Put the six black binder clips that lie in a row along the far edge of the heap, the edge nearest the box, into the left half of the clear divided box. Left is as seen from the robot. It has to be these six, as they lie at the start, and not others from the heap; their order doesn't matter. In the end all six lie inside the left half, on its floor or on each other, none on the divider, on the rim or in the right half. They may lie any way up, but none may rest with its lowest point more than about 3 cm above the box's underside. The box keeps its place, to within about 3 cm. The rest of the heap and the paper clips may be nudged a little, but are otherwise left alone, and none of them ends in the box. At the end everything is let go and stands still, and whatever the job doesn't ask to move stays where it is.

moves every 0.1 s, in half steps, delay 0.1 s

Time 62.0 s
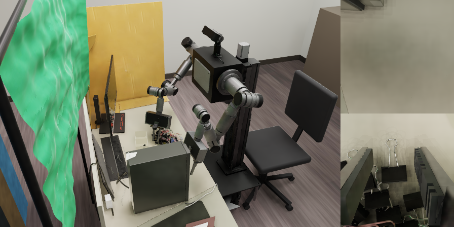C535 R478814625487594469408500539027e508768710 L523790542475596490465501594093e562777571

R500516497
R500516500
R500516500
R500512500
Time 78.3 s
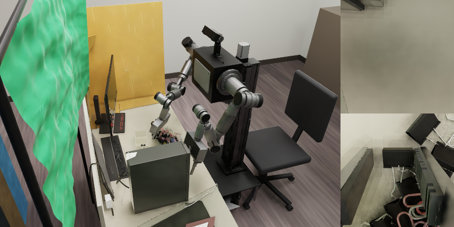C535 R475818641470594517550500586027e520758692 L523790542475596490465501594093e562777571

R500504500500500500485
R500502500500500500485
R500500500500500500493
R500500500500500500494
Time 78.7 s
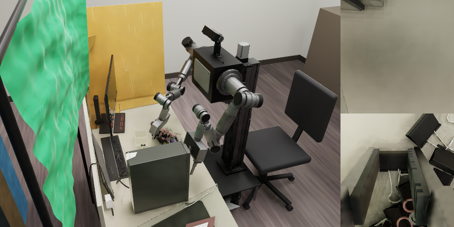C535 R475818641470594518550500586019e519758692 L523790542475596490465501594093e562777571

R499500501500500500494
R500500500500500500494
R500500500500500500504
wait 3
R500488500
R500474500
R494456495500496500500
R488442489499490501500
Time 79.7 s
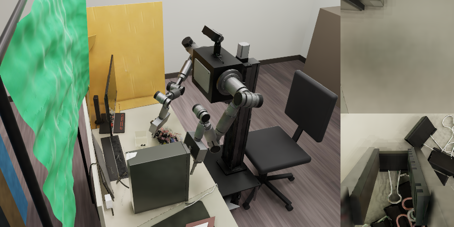C535 R474815641470594518550500587019e518757692 L523790542475596490465501594093e562777571

R468442470499474504500
R449448453499460507500
R438468446498454509500
R435488443496452510500
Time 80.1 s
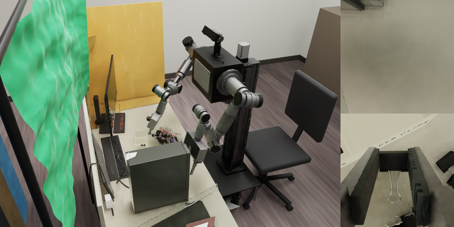C535 R466803634464593509529502596019e513753690 L523790542475596490465501594093e562777571

R435500443495452509500
R437510445496452507500
R453512459497466506500
R471510476497480503500
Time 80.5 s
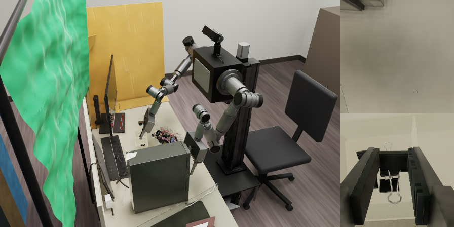C535 R453804622458590492493506600019e507751692 L523790542475596490465501594093e562777571

R487506488499490501500
R497502497
hold
hold
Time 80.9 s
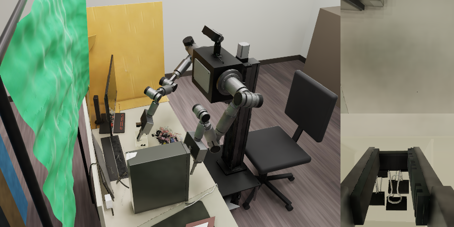C535 R450805620458590489486506599019e506751693 L523790542475596490465501594093e562777571

hold
R500504500
R499510501499498501500
R499518501
R501528501
R500528500
R500530500
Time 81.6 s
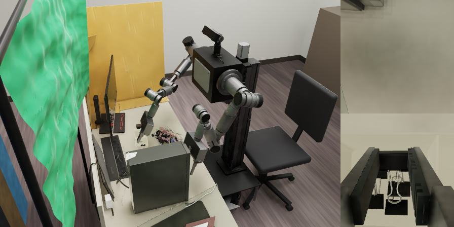C535 R450809619457589487485507599019e506753694 L523790542475596490465501594093e562777571

R500526500
R500520500
R500510500500500500514
R500502500500500500508
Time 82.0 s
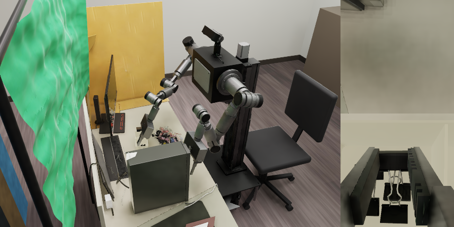C535 R450814619457590487485507599022e507754694 L523790542475596490465501594093e562777571

hold
hold
hold
hold
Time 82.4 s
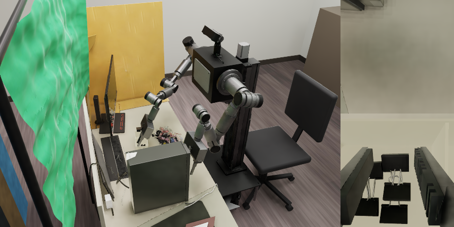C535 R450814619457590487485507599027e507754694 L523790542475596490465501594093e562777571

R500488500
R500478500
R500466500
R500456500
R500466500
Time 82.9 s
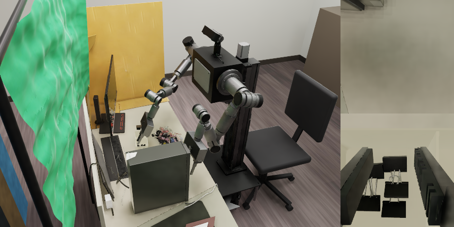C535 R450809620457590488485507599027e506753694 L523790542475596490465501594093e562777571

R500478500
R509490511501496499500
R519498523503494497500
R537502548503492494500
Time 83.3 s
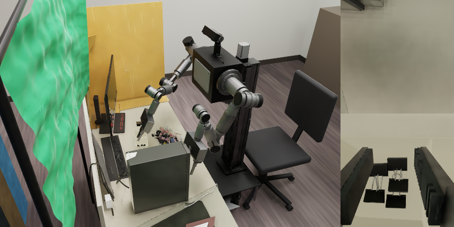C535 R452804621458590487483507598027e506754695 L523790542475596490465501594093e562777571

R552502567504488493500e530560541
R558506575507488493500e533556541
R560508577507488493500
R555518573507488493500
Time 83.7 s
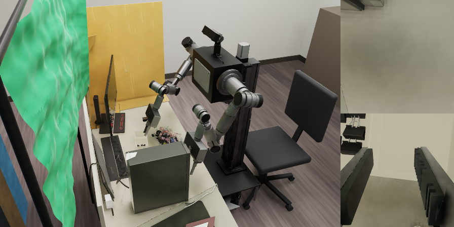C535 R463805635463592487475504597027e511765703 L523790542475596490465501594093e562777571

R551526569507488493500
R533530544506492497500
R517532523503496500500
R507524510
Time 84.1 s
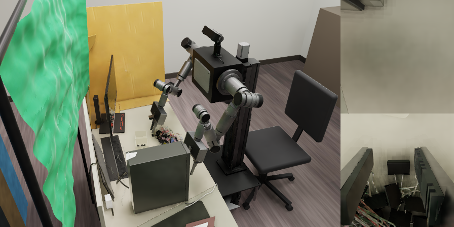C535 R472810647468594489468500595027e515772712 L523790542475596490465501594093e562777571

R503518503
R500508500
hold
hold
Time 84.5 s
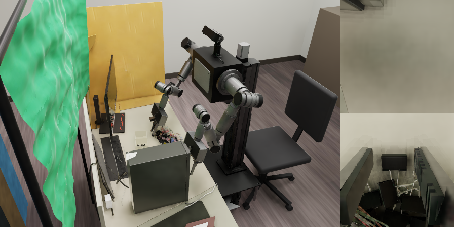C535 R472813647468594489467500594027e516774714 L523790542475596490465501594093e562777571

hold
R501506499
R501512499
R501516499
R500516500
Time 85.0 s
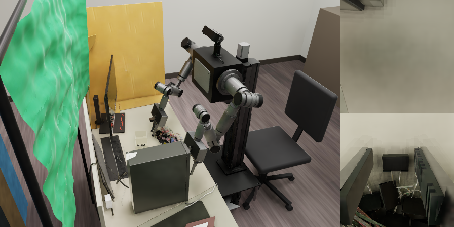C535 R472815647467594488467500594027e516774714 L523790542475596490465501594093e562777571

R500514500
R500514500
R500512500
R500508500
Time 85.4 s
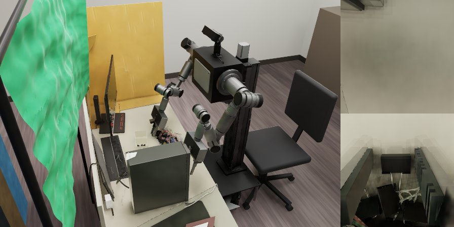C535 R472818647467594488467500594027e517775715 L523790542475596490465501594093e562777571

R500504500500500497485
R500502500500500497485
R500500500500500500492
R500500500500500500494
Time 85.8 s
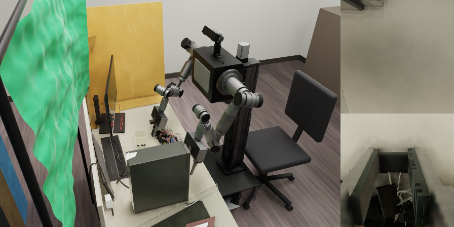C535 R473819647469594488467501594019e517775715 L523790542475596490465501594093e562777571

R500500500500500500494
R500498500500500500494
R500500500500500500504
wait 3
R500486500
R500474500
R495456493
R492442485497502500500
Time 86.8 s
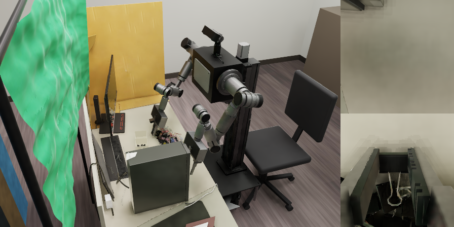C535 R472815647469594489467500595019e516774713 L523790542475596490465501594093e562777571

R476442456494506500500
R463446431493510499500
R458464418491512498500
R455484413490512499500
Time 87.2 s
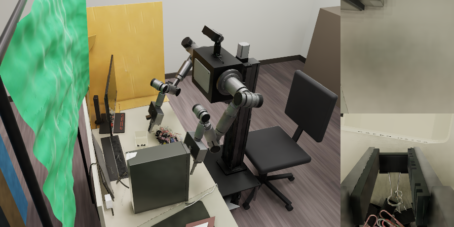C535 R467804637469594487473504596019e511765704 L523790542475596490465501594093e562777571

R454500414490512499500
R458508415490512499500
R466510439494508500500
R480506460496504502500
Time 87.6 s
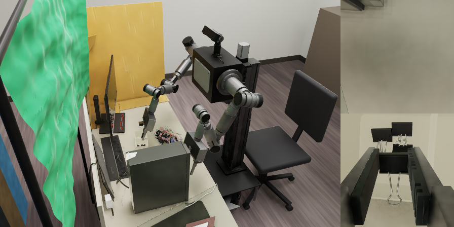C535 R457805619468593483482512598019e507753694 L523790542475596490465501594093e562777571

R491502481
R498500496
hold
hold
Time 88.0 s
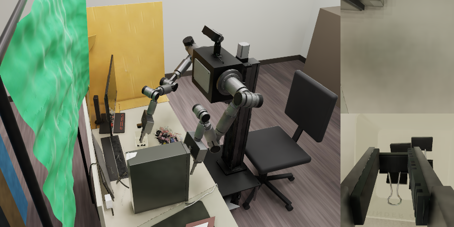C535 R455805615468593482483513598019e506750692 L523790542475596490465501594093e562777571

R500506500
R500510500
R501518501
R503528500500500497500
R501532501
R500530500
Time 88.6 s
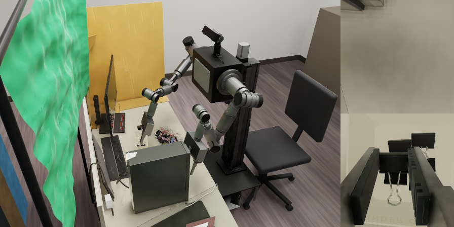C535 R455809615468593482483513598019e507751692 L523790542475596490465501594093e562777571

R500526500
R501520501
R501512501500500500514
R500504500500500500508
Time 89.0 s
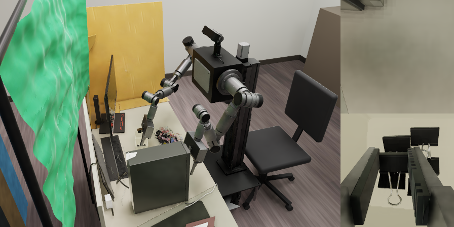C535 R456814615469593482483513598022e507752693 L523790542475596490465501594093e562777571

hold
hold
hold
hold
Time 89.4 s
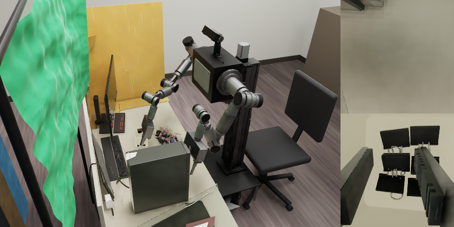C535 R456815615469593482483513598027e507752693 L523790542475596490465501594093e562777571

R500490500
R500476500
R501456501
R500440500
R501430501
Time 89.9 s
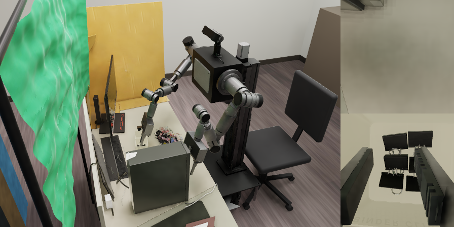C535 R455808616469593482484513598027e507751692 L523790542475596490465501594093e562777571

R504424504
R510426509499500501540
R515432516499500501540
R518452519500500500540
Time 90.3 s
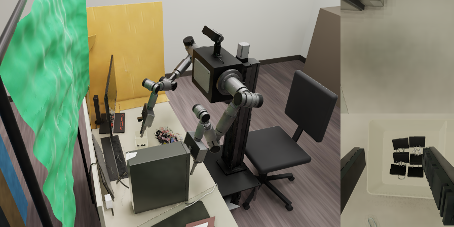C535 R457792617468593482484514598044e505748691 L523790542475596490465501594093e562777571

R518470522500500500540
R515486516500498500528e517512499
R510498512500498500515e517512499
R506502505
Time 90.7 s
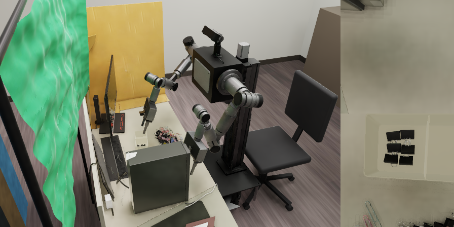C535 R460786621468593481483514598090e506749691 L523790542475596490465501594093e562777571

hold
hold
hold
hold
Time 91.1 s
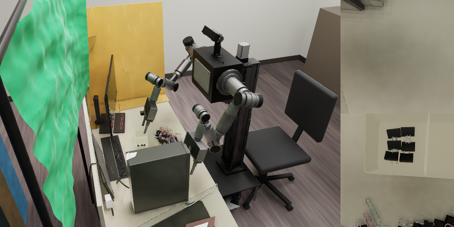C535 R461786621468593481483514597091e507750691 L523790542475596490465501594093e562777571

hold
hold
hold
hold
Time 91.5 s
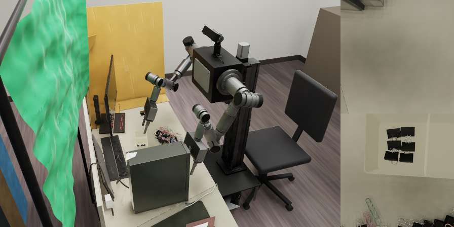C535 R461786621468593481483514597091e507750691 L523790542475596490465501594093e562777571

hold
hold
hold
hold
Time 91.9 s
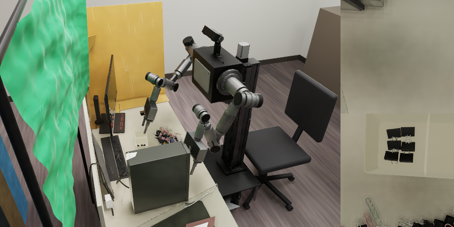C535 R461786621468593481483514597091e507750691 L523790542475596490465501594093e562777571

hold
hold
hold
hold
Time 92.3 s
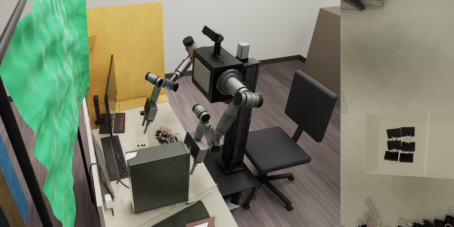C535 R461786621468593481483514597091e507750691 L523790542475596490465501594093e562777571

done
